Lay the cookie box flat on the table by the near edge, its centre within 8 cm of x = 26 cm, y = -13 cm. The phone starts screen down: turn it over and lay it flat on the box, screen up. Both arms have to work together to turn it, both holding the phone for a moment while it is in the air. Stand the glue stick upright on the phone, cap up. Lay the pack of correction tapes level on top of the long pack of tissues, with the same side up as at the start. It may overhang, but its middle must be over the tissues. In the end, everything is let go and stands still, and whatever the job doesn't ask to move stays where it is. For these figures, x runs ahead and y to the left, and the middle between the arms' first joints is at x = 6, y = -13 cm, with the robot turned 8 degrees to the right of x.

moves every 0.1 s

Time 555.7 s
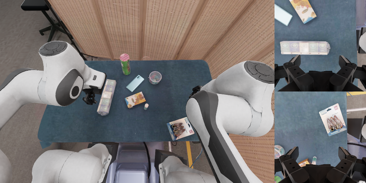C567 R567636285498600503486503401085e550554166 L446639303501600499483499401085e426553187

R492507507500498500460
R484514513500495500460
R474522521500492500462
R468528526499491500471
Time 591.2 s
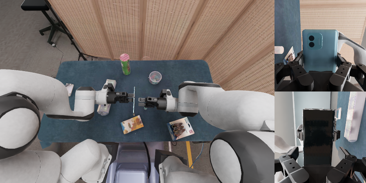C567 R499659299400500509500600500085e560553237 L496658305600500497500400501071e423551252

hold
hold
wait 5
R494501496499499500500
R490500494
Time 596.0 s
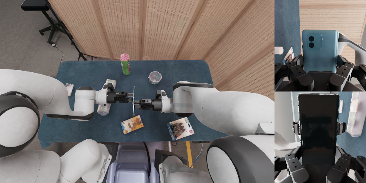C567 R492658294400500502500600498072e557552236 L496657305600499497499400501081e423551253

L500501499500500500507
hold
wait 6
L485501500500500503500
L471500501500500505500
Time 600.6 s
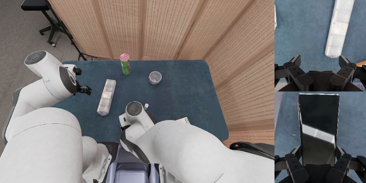C567 R495702274499600495468504595072e541549223 L416655310499600500600501498084e470555210

R499509497506497499490 L502501501
R499509500504499500490 L502501501
R499510500504499501490 L502501502
R498510499503499501490 L502501502
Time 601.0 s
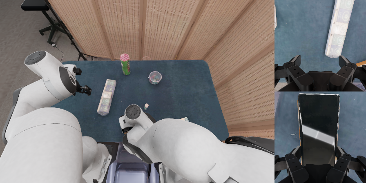C567 R495704274501600498466502594072e540550225 L416655310499600500600501498084e470555210

R497510499503499501490 L502501502
R497507498 L501500501
R496504499 L501500501
R496502499
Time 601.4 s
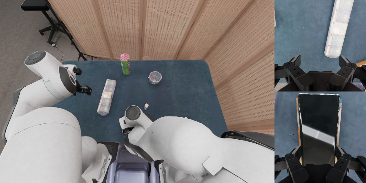C567 R495706274501600499466502594072e539551228 L416655310500600499600500498084e469555210

R496502499
R496502499
R496502499
R497502498
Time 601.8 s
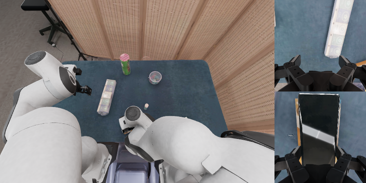C567 R495706274501600500466500594072e539551228 L416655310500600500600500498084e469555210

R498502498
R499501497
R499501497
R499501497
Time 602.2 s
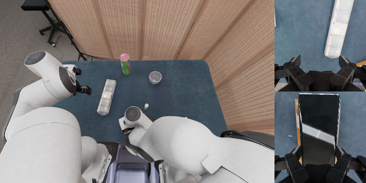C567 R495706274501600500465500594072e539551228 L416655310500600500600500498084e469555210

R499501497500500500514
R499501497500500500513
R499501497500500500513
R500501498500500500508
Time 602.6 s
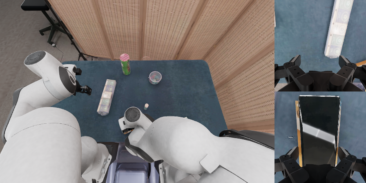C567 R494707273500600500466500594085e539551228 L416655311500600500600500498084e469555210

hold
R503499501
R503499501
R502499501
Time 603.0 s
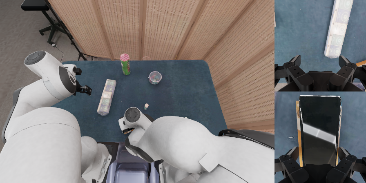C567 R494707273500600500466500594085e539551228 L416655311500600500600500498084e469555210

R502498501
R501498501
R501498501
R503481503
R504464505
R510444511
R515429515
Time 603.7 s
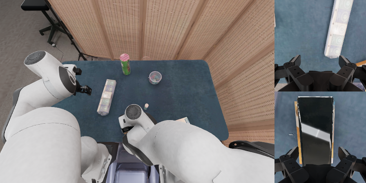C567 R495700276500600500467499595085e541549221 L416655311500600500600500498084e469555210

R524428526
R531433535
R534452538499498500479
R533470538498498500479
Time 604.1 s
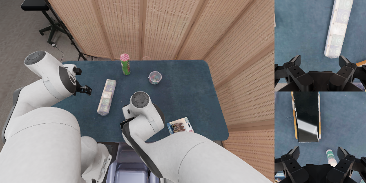C567 R504682287501600504467497595077e548545206 L416655311500600500600500498084e469555210

R530483535496498500482
R519492524496497500491
R516501523496497500500
R514507522496496500500
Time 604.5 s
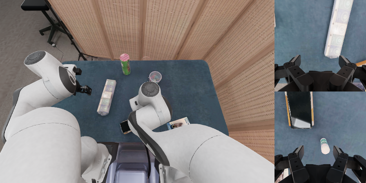C567 R512678296500600504468496595064e550545207 L416655311500600500600500498084e469555210

R513511522496496499500
R512512522496497500500
R507514517497497500500
R503515513497497500500
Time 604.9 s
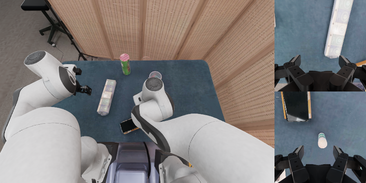C567 R517681300501600502468498595064e549546213 L416655311500600500600500498084e469555210

R499515510498497500500
R498514508499497501500
R498513508499497501500
R499512508499497501500
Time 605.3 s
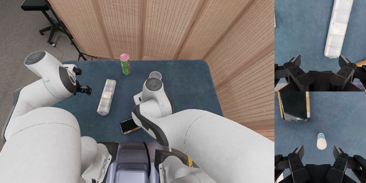C567 R517685301501600501468499595064e549546217 L416655311500600500600500498084e469555210

R499512508499497500500
R499510508499497500500
R498507507499497500500
R498505507
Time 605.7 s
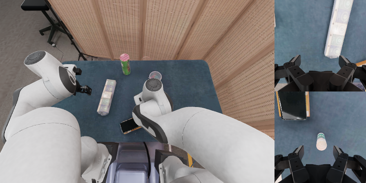C567 R517687301501600501467499594064e548547219 L416655311500600500600500498084e469555210

R498503507
R498502506
R498502506
R498502505
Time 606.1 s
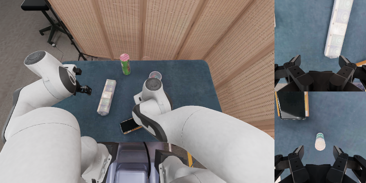C567 R517687302501600501467499594064e548547220 L416655311500600500600500498084e469555210

R499502503
R499501501
hold
hold
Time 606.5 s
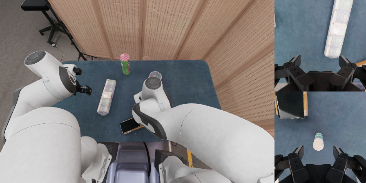C567 R517688303501600501465500594064e548548222 L416655311500600500600500498084e469555210

R499499498
R499499498
R499499498
R499499498
R499499498
R500499498
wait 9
R499512498
R498526498
R498538498499500501500
R496548500
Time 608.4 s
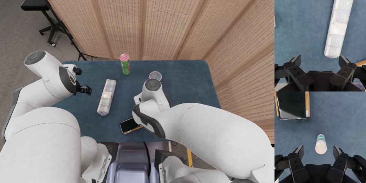C567 R517692301500600499465501594064e547548225 L417655311501600500600499498084e469555210

R497549503
R497546505
R498533507
R498521508
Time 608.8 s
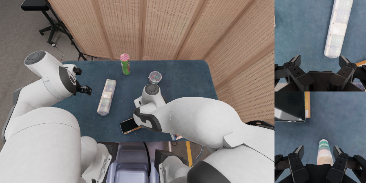C567 R517703300500600497464502593064e546552234 L417655311501600500600499498084e469555210

R498512510
R498507511503501500500
R498506511503501500460
R499506510503501500460
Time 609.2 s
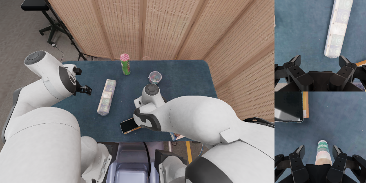C567 R516704301499600498464501593056e545552235 L417655311501600500600499498084e469555210

R499506508502501499460
R500506505501501499460
R499504503500501500460
R498502501500500500466
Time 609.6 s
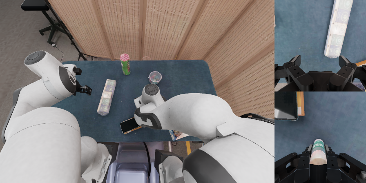C567 R516705303500600500465500594024e545553238 L417655311501600500600499498084e469555210

R498500499500500500475
R498500498500500500477
R499500498500500500477
R499500498500500500477
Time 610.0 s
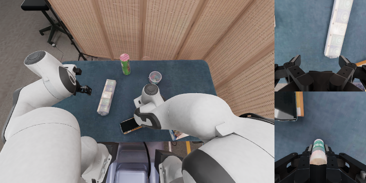C567 R516705303500600500465500594023e545553237 L417655311501600500600499498084e469555210

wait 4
R500486498
R499472497
R495452492
R491435486
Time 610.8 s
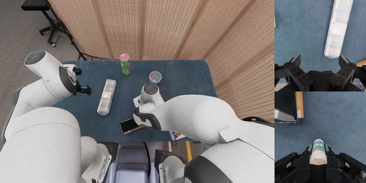C567 R515701303500600500467500594023e545552233 L417655311501600500600499498084e469555210

R483428475
R478429464
R476444456
R476459451
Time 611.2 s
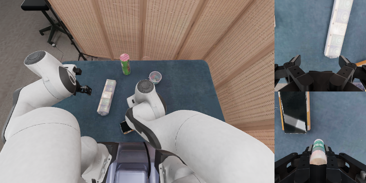C567 R506684296499600500465499594023e547547217 L417655311501600500600499498084e469555210

R480472454
R480480455
R480484456
R480485458
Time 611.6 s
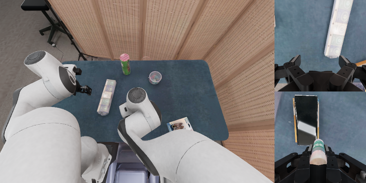C567 R497680285499600500465499594023e548545206 L417655311501600500600499498084e469555210

R482488462
R486491467
R490493472
R494495477
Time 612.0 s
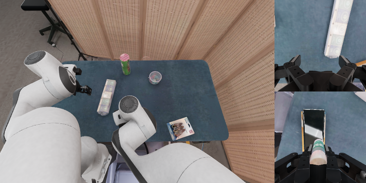C567 R491679277499600500465500594023e548545202 L417655311501600500600499498084e469555210

R497495482
R500497486
R501499489
R502501491
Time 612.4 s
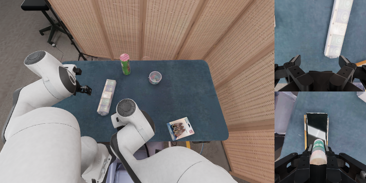C567 R489680274500600500465500594023e548545202 L417655311501600500600499498084e469555210

R501503492
R500504492
R499505493
R498504495
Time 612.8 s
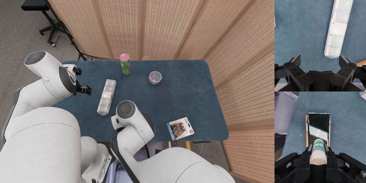C567 R489681272501600500465501594023e547545202 L417655311501600500600499498084e469555210

R499502496
R499500498
R500499498
R500499498
R500499498
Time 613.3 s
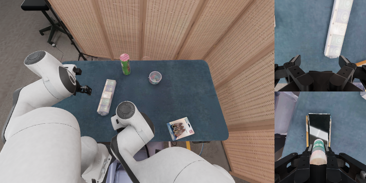C567 R489682272500600499465501594023e547545202 L417655311501600500600499498084e469555210

R500499498
hold
R502498500
R503498501
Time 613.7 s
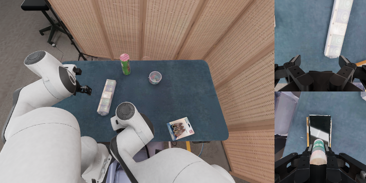C567 R488682271500600499465501594023e547545202 L417655311501600500600499498084e469555210

R503498502
R502498501
R501498500
hold
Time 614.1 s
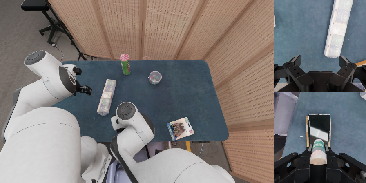C567 R489682272500600500466500594023e547545201 L417655311501600500600499498084e469555210

hold
hold
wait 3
R500511500
R501520501
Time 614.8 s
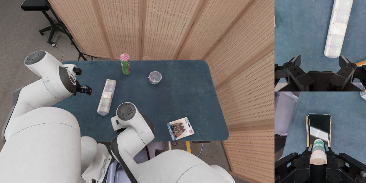C567 R489682271500600500466500594023e547545201 L417655311501600500600499498084e469555210

R500522501
R500526501
R499526502
R498524503
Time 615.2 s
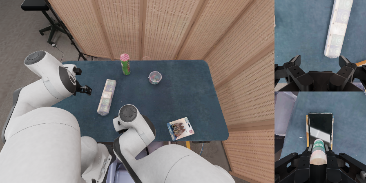C567 R490687271499600500465499594023e545546205 L417655311501600500600499498084e469555210

R498520504
R497518503
R497516503
R496516503
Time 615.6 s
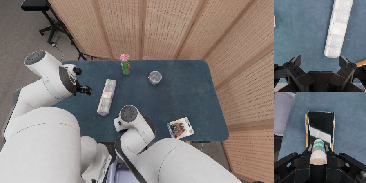C567 R490691271499600500465500594023e544546210 L417655311501600500600499498084e469555210

R497516503
R497516503
R497514503
R497512502
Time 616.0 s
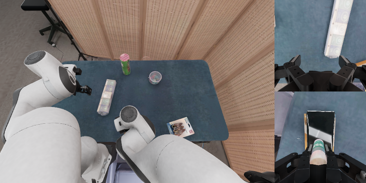C567 R490694271499600500465500594023e543546213 L417655311501600500600499498084e469555210

R497509502
R496507503
R496506503
R496506503
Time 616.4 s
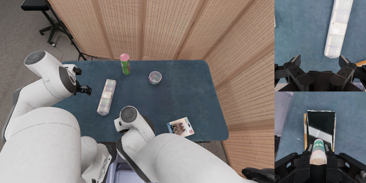C567 R490695271500600500465500594023e542547214 L417655311500600500600500498084e469555210

R496505503
R497504502
R497502502
R498501502
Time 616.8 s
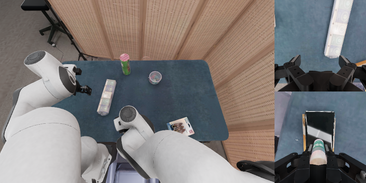C567 R490696271500600500466500594023e542547216 L416655311500600500600499498084e469555210

hold
hold
hold
hold
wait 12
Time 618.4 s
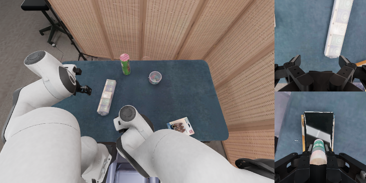C567 R489696272500600500466500594023e541547217 L416655311500600500600500498084e469555210

R501499499500500500540 L508502498500506500500
R501499499500500500540 L517504496500513500500
R501484499500501500540 L526506493500519500500
R501469499500503500532 L533508491501523501500
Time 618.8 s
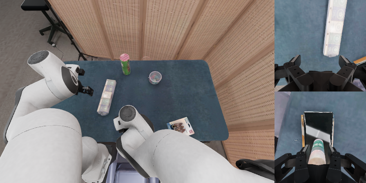C567 R489695272500600500466500594045e542547215 L420655310501600499599499487084e469555208

R501466498500503500523 L528508490501520501500
R503457498500506500515 L525509489501519500500
R505452498500510500506 L523509490502518500500
R507449497499513500500 L524509490502519499500
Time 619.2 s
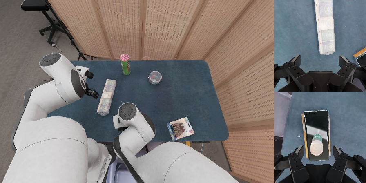C567 R491684273501600501474499596064e546546204 L428657308499600498595500469084e469556203

R504459497499511501500 L519508492502514499500
R513463501499512501500 L520508493502515499500
R522467504498514501500 L521508493503516498500
R531468506498516501500 L524509492503518498500
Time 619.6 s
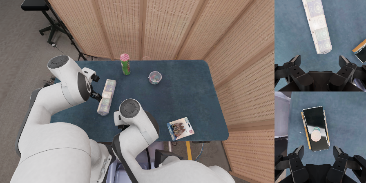C567 R495674275502600502485498599064e550546193 L433658306498600497589500455084e468557199

R525476505498512502500 L520508494503514498500
R529481505498513502500 L521508494503514498500
R534486505498514502500 L521509494503515498500
R540488506498516502500 L524510494503517497500
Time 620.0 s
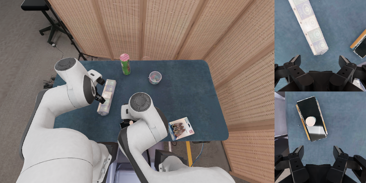C567 R505668278502600502499498600064e553546187 L439659304498600497582500443084e467557196

R533491504498512502500 L520509495503514497500
R534491505498513502500 L520509495504514497500e497505486
R536490506498513501500 L521509495504516498500e497505485
R541489508498515501500 L523510495504517498500
